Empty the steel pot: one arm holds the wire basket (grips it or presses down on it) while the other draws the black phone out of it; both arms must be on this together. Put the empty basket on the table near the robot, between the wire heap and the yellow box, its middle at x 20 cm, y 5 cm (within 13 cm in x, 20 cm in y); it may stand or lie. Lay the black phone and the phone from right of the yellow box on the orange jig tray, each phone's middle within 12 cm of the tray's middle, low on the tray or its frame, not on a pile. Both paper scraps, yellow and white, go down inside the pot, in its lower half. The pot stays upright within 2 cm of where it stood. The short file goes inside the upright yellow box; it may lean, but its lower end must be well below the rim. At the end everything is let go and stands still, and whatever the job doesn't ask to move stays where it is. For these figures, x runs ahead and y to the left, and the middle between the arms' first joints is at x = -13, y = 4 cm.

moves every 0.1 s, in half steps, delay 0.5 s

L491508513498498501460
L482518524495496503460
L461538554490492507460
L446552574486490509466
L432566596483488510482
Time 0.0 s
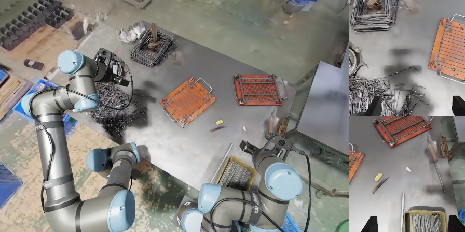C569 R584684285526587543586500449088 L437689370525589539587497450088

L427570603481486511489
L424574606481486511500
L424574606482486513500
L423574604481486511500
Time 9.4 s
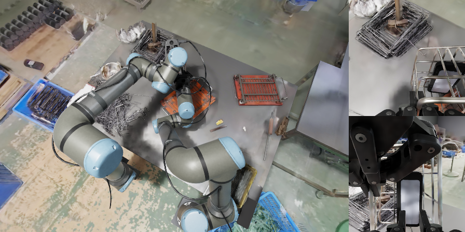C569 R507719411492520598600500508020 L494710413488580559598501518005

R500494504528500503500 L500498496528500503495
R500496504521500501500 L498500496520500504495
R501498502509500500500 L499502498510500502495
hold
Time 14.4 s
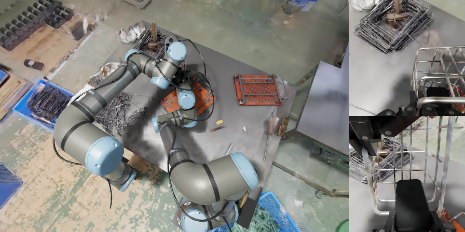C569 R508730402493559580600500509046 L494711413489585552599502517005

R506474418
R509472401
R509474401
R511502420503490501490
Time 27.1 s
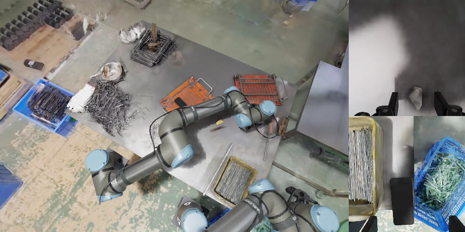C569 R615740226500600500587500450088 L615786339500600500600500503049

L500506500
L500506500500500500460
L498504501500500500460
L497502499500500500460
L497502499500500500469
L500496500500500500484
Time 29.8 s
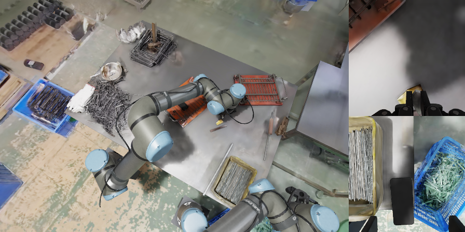C569 R615740226500600500587500450088 L570772359500600500600500503013

L359488562
L357488562
L357490562
L359490562
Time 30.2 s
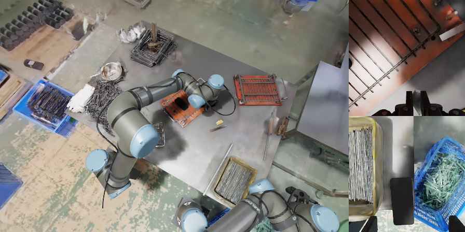C569 R615740226500600500587500450088 L548771369500600500600500503013

L359488562
L359488562
L357488562
L357490562
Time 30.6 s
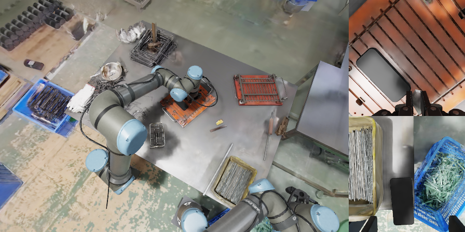C569 R615740226500600500587500450088 L522769381500600500600500503013

L357490562
L359490562
L359488562
L359488562
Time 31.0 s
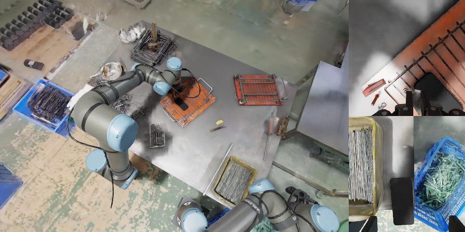C569 R615740226500600500587500450088 L493766393500600500600500503013

L358490560
L358490560
L359488562
L358488564
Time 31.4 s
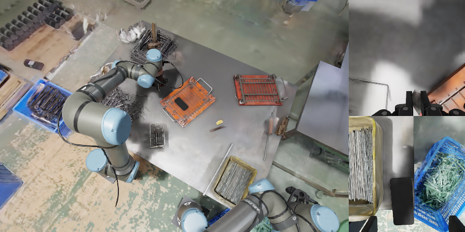C569 R615740226500600500587500450088 L467764405500600500600500503013

L358490564
L360490563
L359490562
L357492562
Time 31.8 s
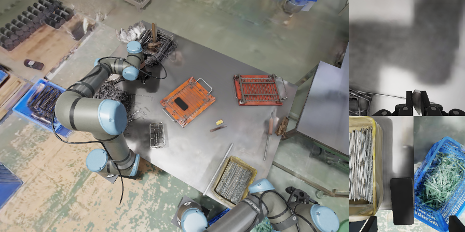C569 R615740226500600500587500450088 L445763415500600500600500503013

L362492560
L366494558
L395520545
L419544535
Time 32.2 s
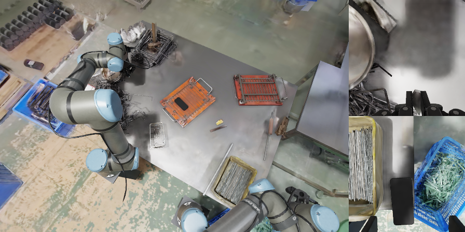C569 R615740226500600500587500450088 L416760428500600500600500503013

L462576518
L480588509
L497586499
L499574498
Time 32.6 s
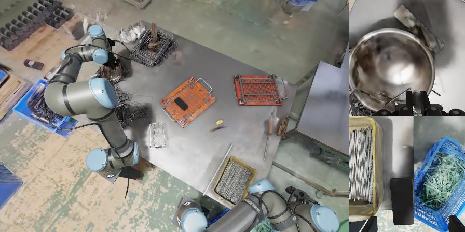C569 R615740226500600500587500450088 L395759437500600500600500503013

L501552497
L501540497
L501524497
L500518500
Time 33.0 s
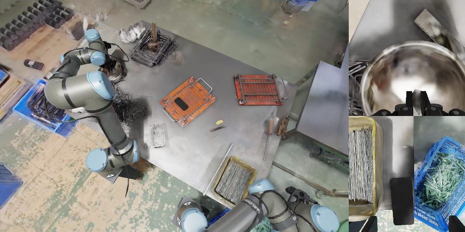C569 R615740226500600500587500450088 L387771441500600501600500503013

L500510500
L500506500
hold
hold
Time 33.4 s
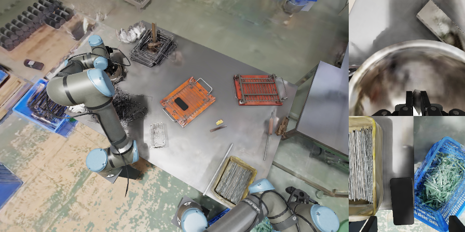C569 R615740226500600500587500450088 L387780440500600501600500503013

R490516489 L500502500500500500516
R483530477 L500500500500500500516
R461562450500496500500 L500500500500500500516
R447584434 L502500499500500500507
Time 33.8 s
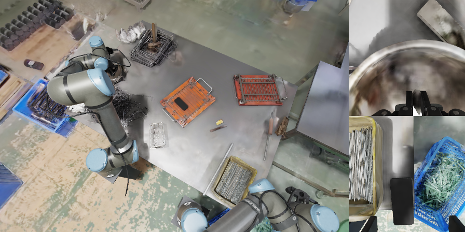C569 R615740226500600500587500450088 L387782440500600500600500503013

R434602420499494498500 L502484499
R436602420499496498500 L500466500
R445588431500494500500 L499426498
R455572442 L499398498
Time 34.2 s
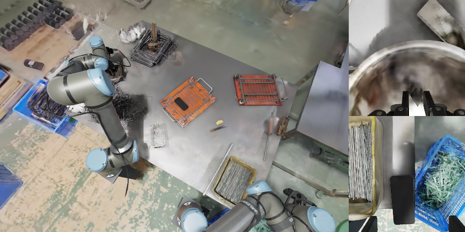C569 R612745222500600500587500450088 L387782440500600500600500503029

R470546463 L500382487
R479532474 L499384478
R490518487 L499406474
R493512490 L500424476
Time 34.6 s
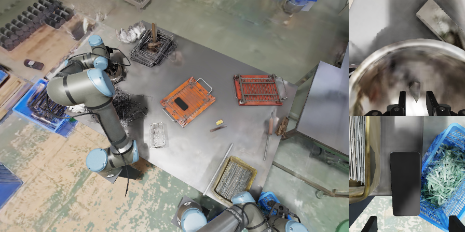C569 R602761210501600500588499453088 L387778440500600500600500503029

R496506495 L500454482
R497504499 L499464487
R500502500 L499480494
L500484496
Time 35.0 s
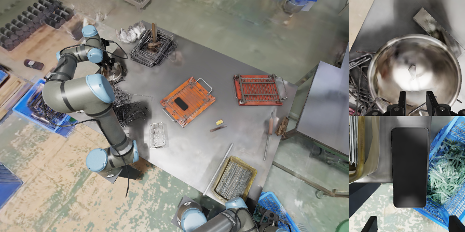C569 R597770203500600500589500454088 L387757437500600500600500503029

L499492498
L499494498
L498496501
L500496500
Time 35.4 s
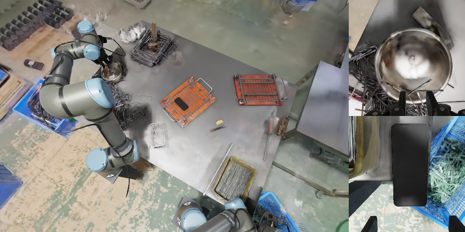C569 R596770202500600500589500454088 L387751434500600500600500503029

hold
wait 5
R503518505
R506538513
R508566523
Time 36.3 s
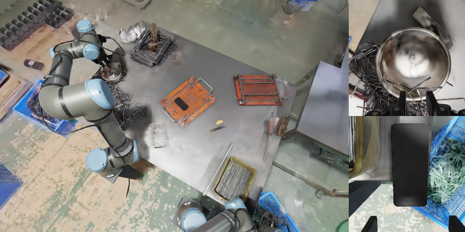C569 R596770202500600500589500454088 L387749434500600500600500503029

R510578526
R508572523
R505556515
R501538506
R497534504
R496524502
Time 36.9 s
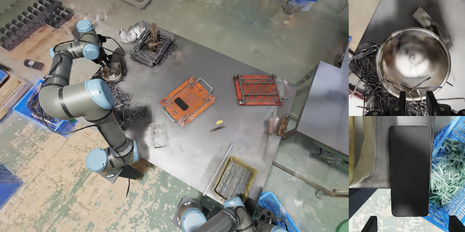C569 R598778205500600500589500454088 L387749434500600500600500503029

R498516501
R498506501
R497504499
hold
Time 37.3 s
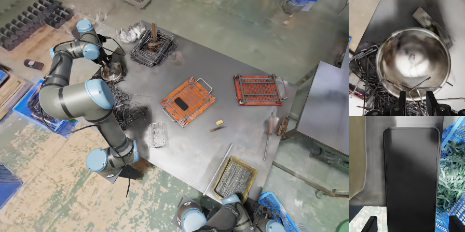C569 R599788207500600500589500454088 L387749434500600500600500503029

hold
hold
R498506501
R498510501
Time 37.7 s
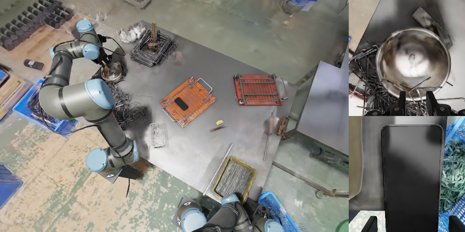C569 R599790207500600500589500454088 L387749434500600500600500503029

R500508500500502500460
R500504500500502500460
R500500500500502500460
R500500500500500500460
R500500500500500500460
R500500500500500500460
R500480500500500500460
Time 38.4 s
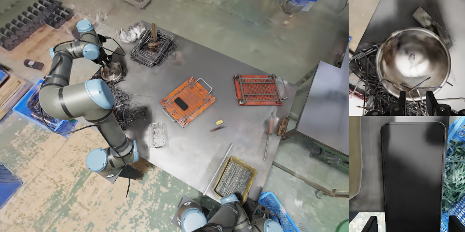C569 R599791207500600500589500454079 L387749434500600500600500503029

R500460500
R501424502
R501406502
R501390502
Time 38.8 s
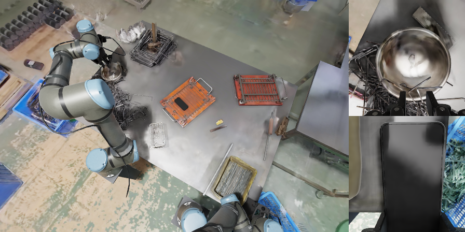C569 R599791207500600500589500454066 L387749434500600500600500503029

R501390502
R494398525499496498490
R488408545499492498490
R472434591500482500490
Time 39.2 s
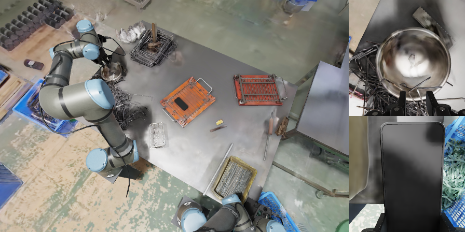C569 R598783207500600500589500454066 L387749434500600500600500503029

R461454620500478500490
R450476647500472500490
R448484648499474498490
R448496648499472498490
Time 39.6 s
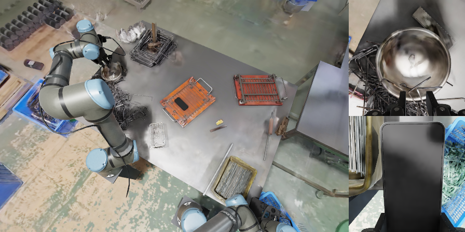C569 R598764210500600500589500455066 L387749434500600500600500503029

R448500648500474500490
R450506649500472500490
R450508649498472501490
R449512650497472499490
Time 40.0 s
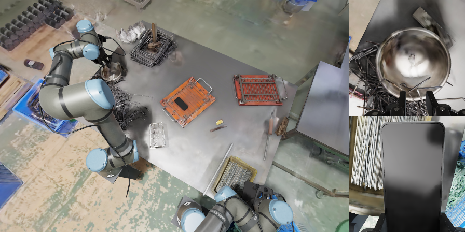C569 R590757231500600499595500468066 L387749434500600500600500503029

R449512650500472500490
R449512650500472500490
R449512650500472500490
R447512651497472499490
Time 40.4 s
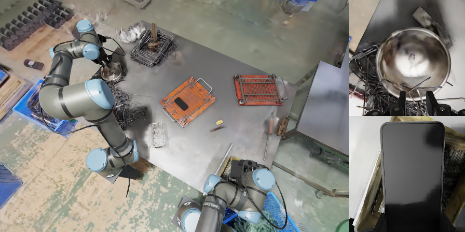C569 R581757258500600499599500484066 L387749434500600500600500503029

R449512650500472500490
R449512650500472500490
R449512650500472500490
R447512651497472499490
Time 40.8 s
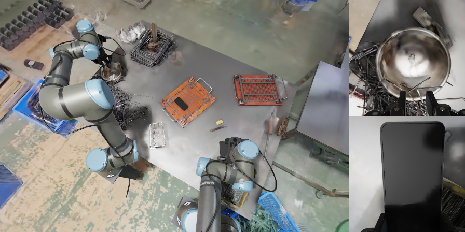C569 R570759288501600498600500504066 L387749434500600500600500503029

R449512650500470500490
R448512648500472500490
R448512648500472500490
R446512649497472499490
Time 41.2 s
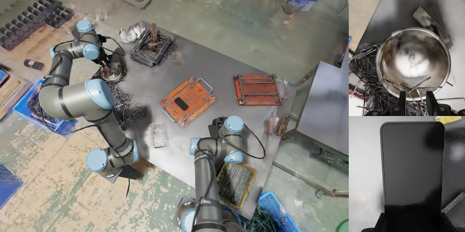C569 R562761312501600498598499520066 L387749434500600500600500503029

R448512648497472499490
R448510648500472500490
R448510648500472500490
R452514639500474500490
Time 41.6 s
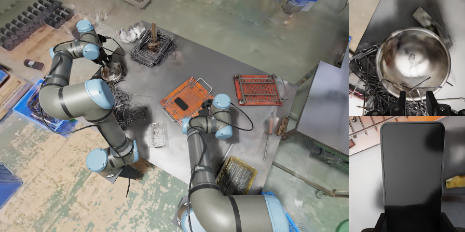C569 R553763339501600498593499537066 L387749434500600500600500503029

R455520629497476499490
R470546587498484501490
R479570554500488500490
R492576517
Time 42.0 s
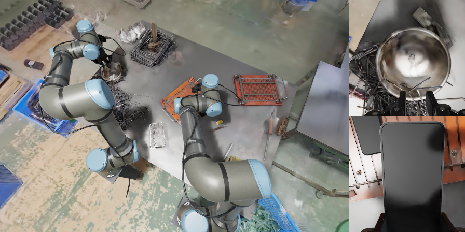C569 R542766369502600497584500554066 L387749434500600500600500503029

R497566508
R500546500
R500536500
R500520500
